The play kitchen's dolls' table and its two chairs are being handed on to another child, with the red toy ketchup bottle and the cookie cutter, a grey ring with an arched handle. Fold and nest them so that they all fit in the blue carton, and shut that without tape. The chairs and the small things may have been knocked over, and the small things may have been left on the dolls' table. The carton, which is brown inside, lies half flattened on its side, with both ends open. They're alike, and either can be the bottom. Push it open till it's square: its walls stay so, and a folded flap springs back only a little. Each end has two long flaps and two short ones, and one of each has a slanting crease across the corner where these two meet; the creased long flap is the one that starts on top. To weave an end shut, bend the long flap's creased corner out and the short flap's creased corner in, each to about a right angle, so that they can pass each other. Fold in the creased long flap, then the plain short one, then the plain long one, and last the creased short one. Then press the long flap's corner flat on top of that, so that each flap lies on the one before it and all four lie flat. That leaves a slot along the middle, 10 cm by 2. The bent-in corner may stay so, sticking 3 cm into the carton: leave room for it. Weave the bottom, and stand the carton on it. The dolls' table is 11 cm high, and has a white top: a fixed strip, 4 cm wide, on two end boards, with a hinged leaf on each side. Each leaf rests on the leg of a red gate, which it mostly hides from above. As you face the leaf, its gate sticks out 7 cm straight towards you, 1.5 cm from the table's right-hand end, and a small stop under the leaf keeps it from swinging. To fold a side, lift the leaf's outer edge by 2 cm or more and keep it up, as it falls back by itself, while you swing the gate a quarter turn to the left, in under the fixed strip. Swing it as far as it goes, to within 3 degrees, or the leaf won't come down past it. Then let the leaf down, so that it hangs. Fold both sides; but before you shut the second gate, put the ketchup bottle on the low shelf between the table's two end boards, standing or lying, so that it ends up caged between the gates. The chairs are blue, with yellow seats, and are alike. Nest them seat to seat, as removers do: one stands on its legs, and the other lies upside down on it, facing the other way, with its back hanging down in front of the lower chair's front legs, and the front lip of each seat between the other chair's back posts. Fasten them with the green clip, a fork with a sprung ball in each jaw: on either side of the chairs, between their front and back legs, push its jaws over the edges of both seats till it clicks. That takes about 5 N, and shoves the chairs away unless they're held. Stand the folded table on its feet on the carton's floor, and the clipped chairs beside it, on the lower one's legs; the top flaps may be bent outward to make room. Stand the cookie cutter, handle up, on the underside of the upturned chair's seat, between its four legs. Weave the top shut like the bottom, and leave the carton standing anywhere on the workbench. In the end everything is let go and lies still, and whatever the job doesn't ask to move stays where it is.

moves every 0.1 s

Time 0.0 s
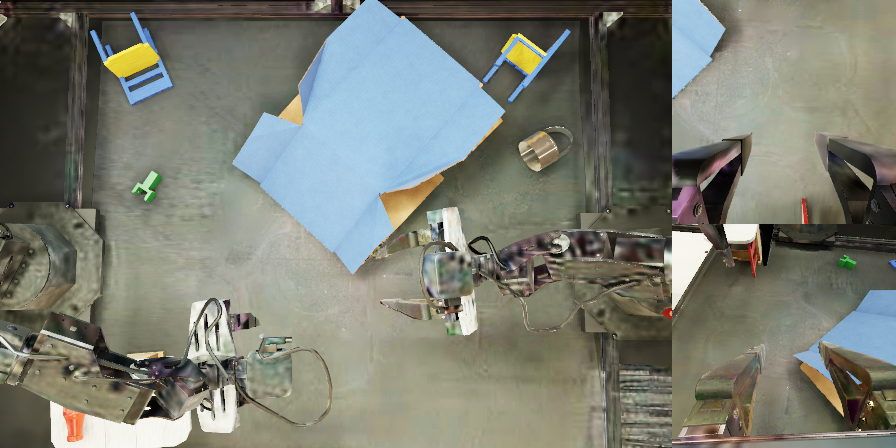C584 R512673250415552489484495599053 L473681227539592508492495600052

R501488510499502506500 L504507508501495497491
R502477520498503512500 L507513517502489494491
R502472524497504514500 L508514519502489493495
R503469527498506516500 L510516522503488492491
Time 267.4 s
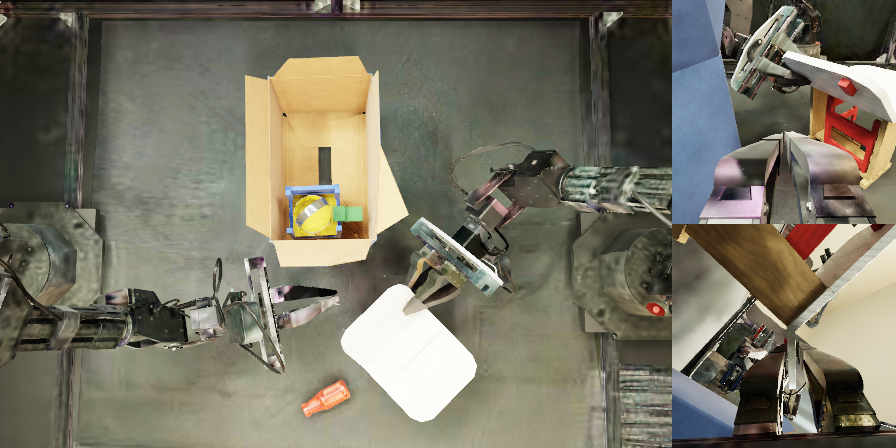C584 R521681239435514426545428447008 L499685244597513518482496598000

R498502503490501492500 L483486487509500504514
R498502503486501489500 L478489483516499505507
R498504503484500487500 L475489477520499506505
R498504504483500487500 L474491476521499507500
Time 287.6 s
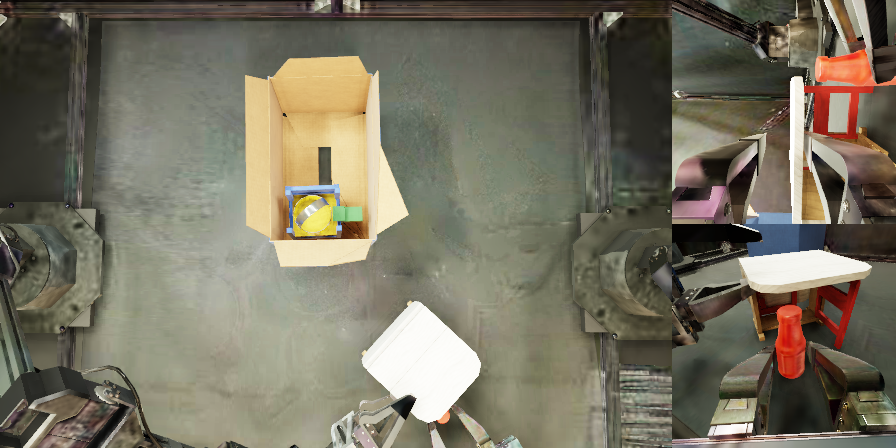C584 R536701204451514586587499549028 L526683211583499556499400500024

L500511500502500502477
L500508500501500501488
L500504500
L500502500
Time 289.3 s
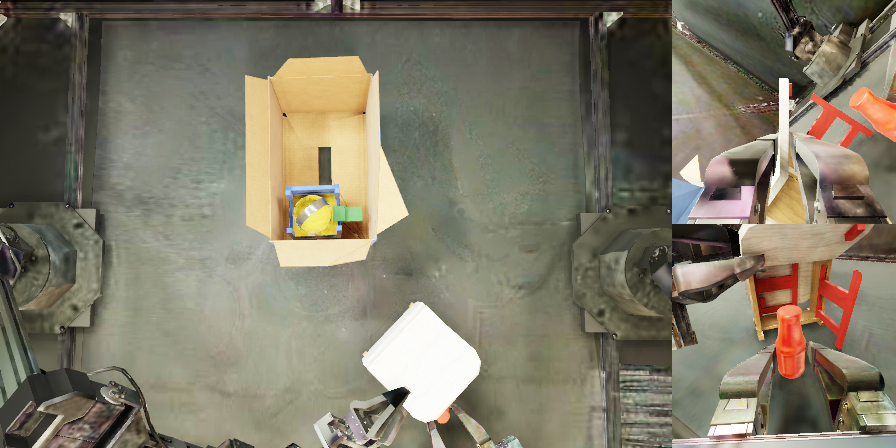C584 R536701204451514586587499549028 L524681212580490558459420543007

L496496504485501485500
L496496504485500485500
L497497503491500490500
L498499502497500496500
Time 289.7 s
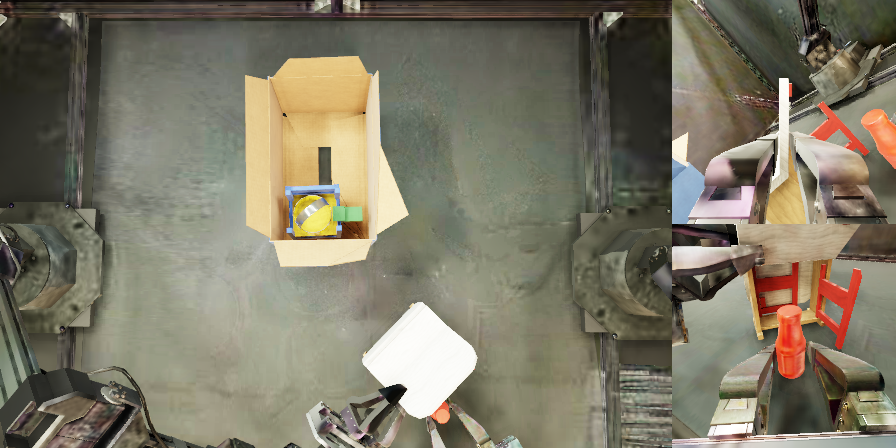C584 R536701204451514586587499549028 L523679213579486560447435554007

hold
hold
hold
R497499508 L500501500
R493498516 L501503499
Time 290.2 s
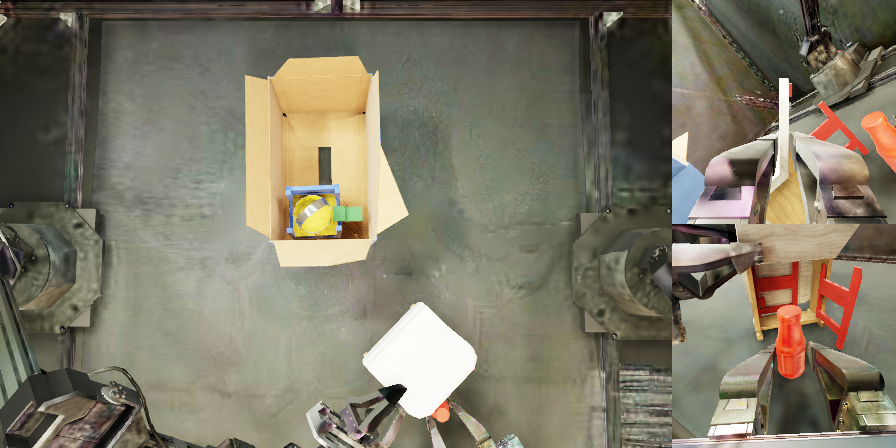C584 R536701205451514586587498550028 L523679213579486560447435555007

R493497514 L501503499
R491494515 L502503499
R491493515497501502490 L502503498
R492493515497501502490 L502503498
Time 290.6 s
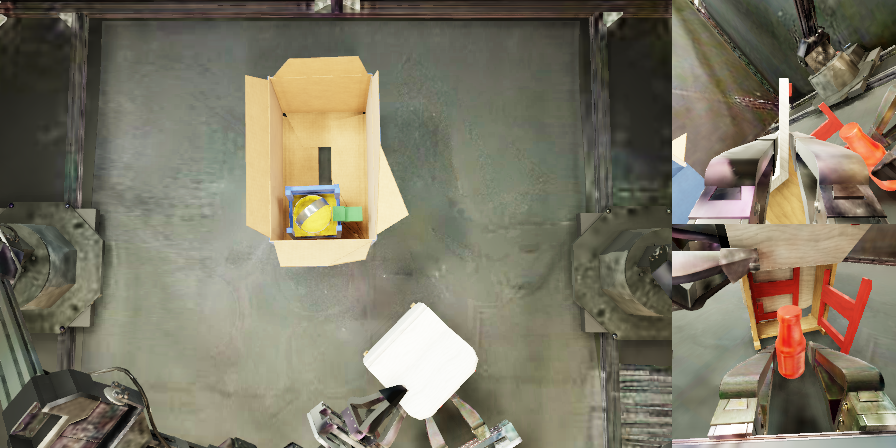C584 R533701209450514586586498550028 L524680213579485559447435554007

R494494511 L501501499
R494495509
R494495509
R494494509
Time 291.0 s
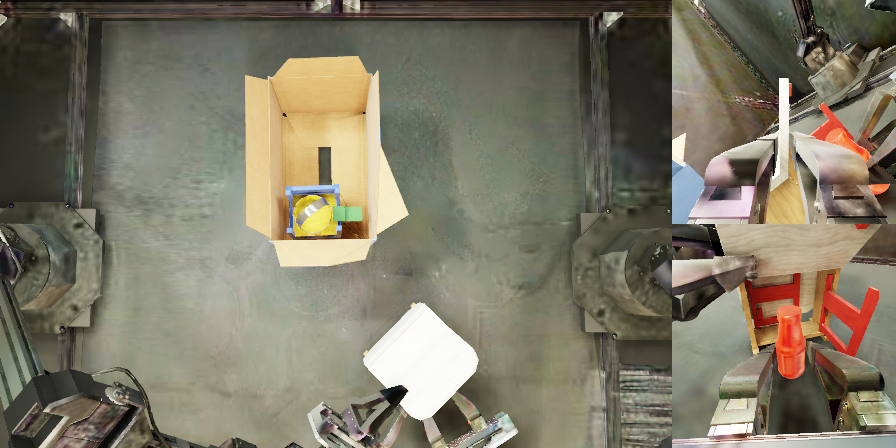C584 R532701212450514586586499550028 L524680213579485560447435554007

R494494510
R494495510
R495495510
R496495507
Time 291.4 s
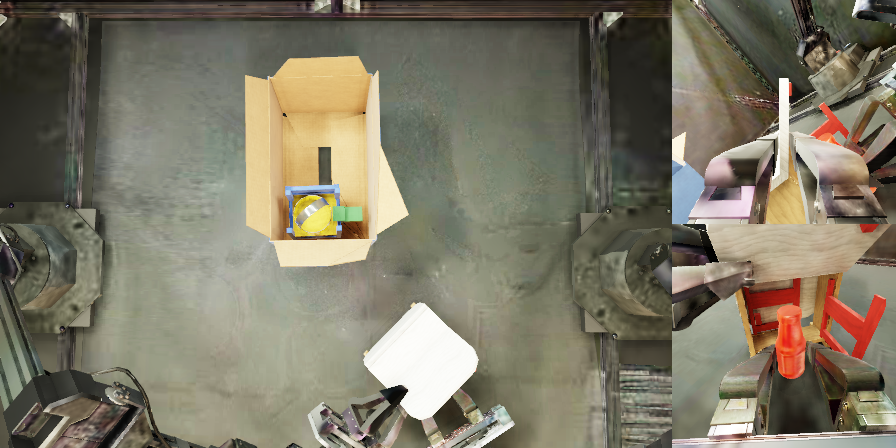C584 R531700215450514586586499550028 L524680213579486560447435555007

R497495504
R498496503
R498496502
R498495502
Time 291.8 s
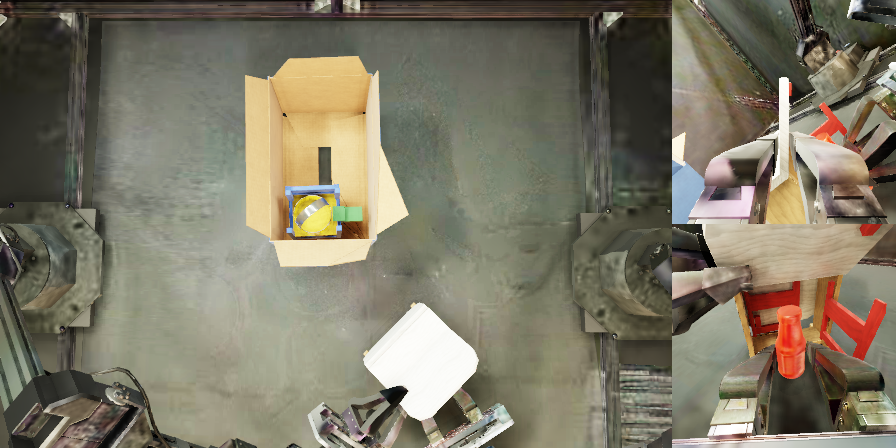C584 R531700215451515586587499550028 L524680212579486560447435555007

R498497501
R499498501
hold
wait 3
R495500510
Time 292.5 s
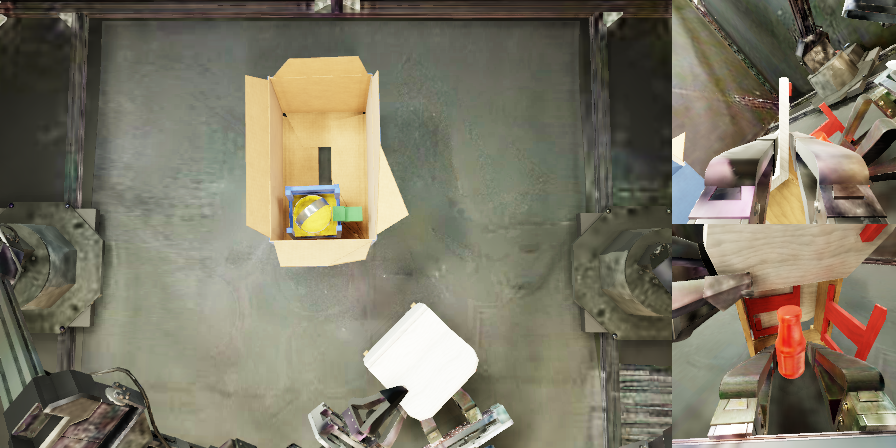C584 R530699216451515586587500550028 L524680212579486560447435555007

R491500519499499499490
R492500519
R493501517
R493500513
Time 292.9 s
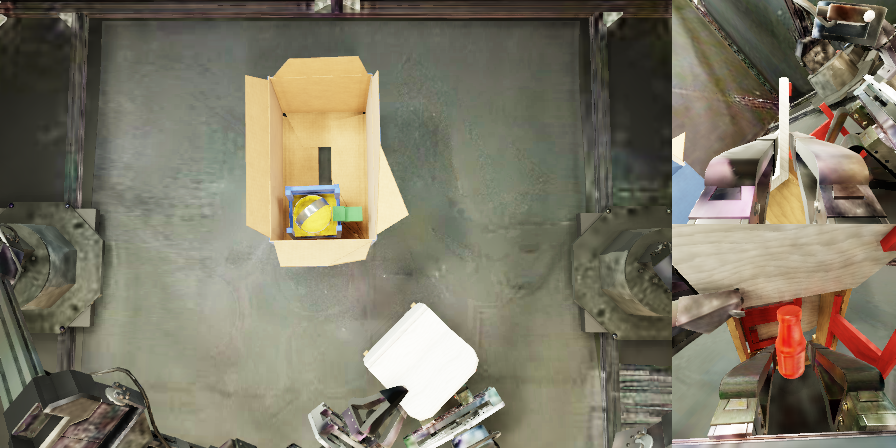C584 R527699222451516585587500550028 L524680212579486560447435555007

R494500512
R494501511
R496501509
R496501508
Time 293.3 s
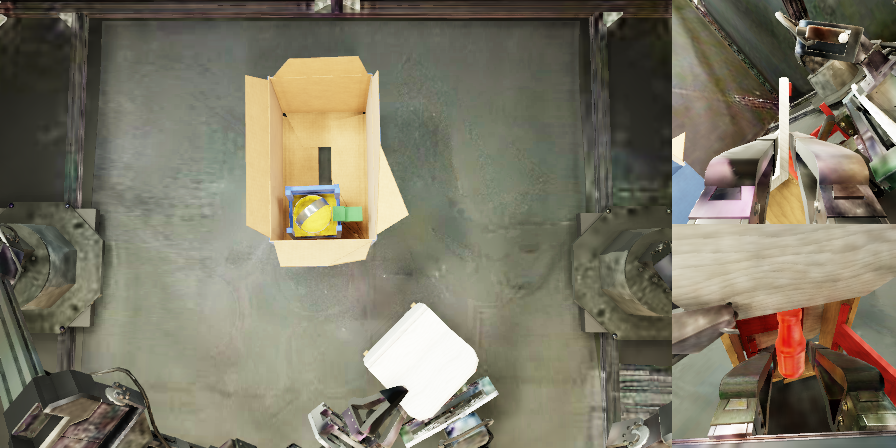C584 R525699225450516585587500550028 L524680212579486560447435555007

R496500507
R497500505
R499500503
hold
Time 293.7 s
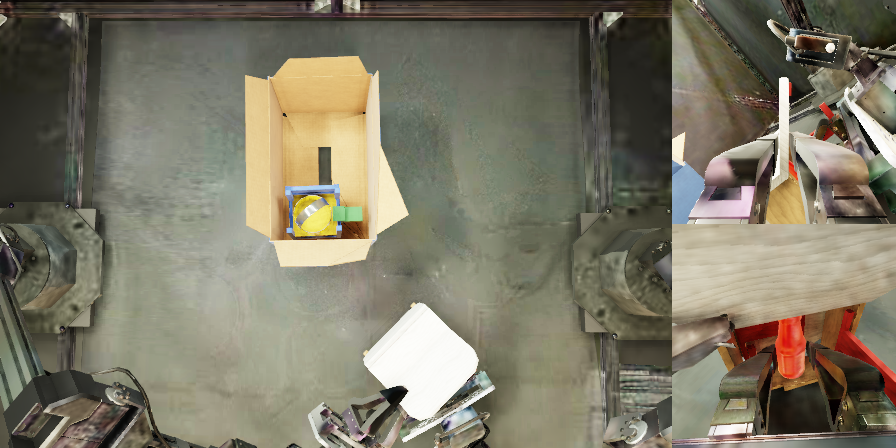C584 R524699227451516585587500550028 L524680212579486560447435555007

hold
R500503500
R500506500
R500506500
R501505500
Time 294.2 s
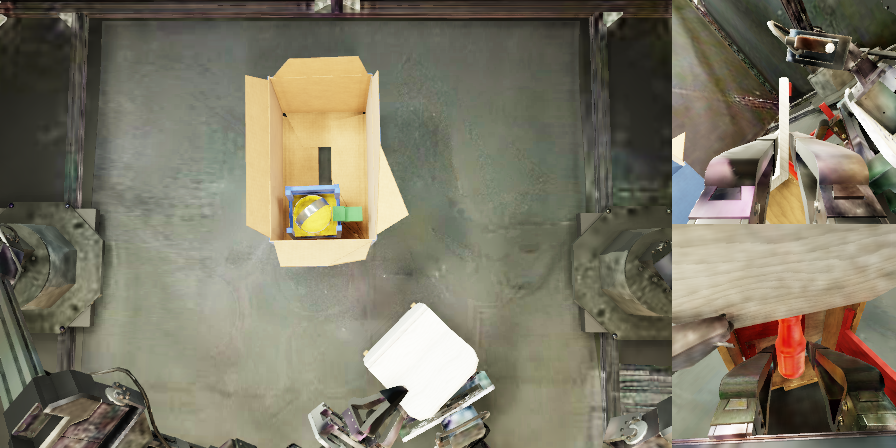C584 R524699227450516585587501550028 L524680212579486560447435555007

R501505500
R501504500
R501504500
R501504500
R501504500
R500502500
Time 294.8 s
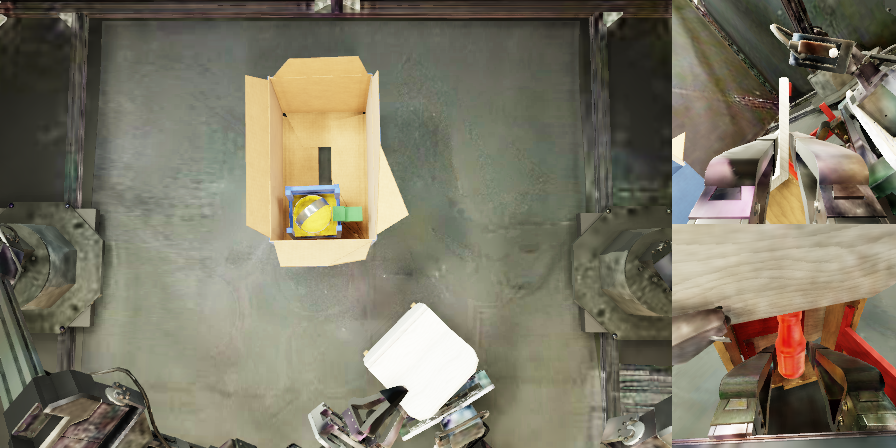C584 R524700227450516585587500550028 L524680212579486560447435555007

hold
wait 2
R500500499500500500514
R500500500500500500507
R500500499500500500505
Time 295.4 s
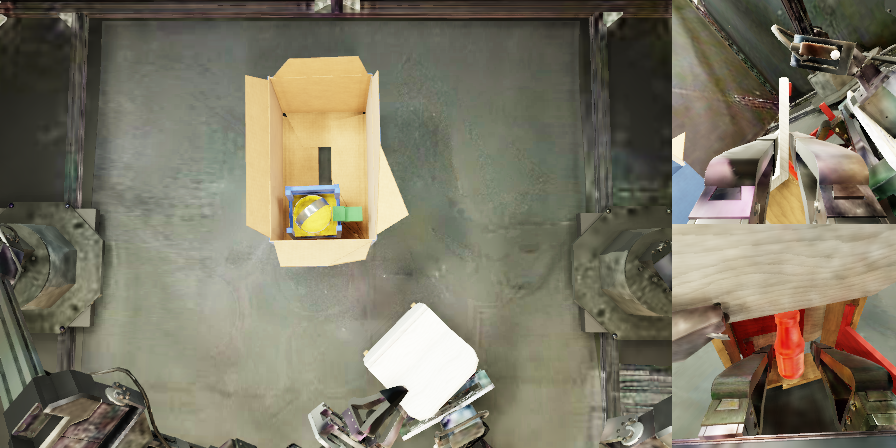C584 R524700227451516585587500550036 L524680212579486560447435555007

hold
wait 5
R506498488
R514496475
R519494467499498500500
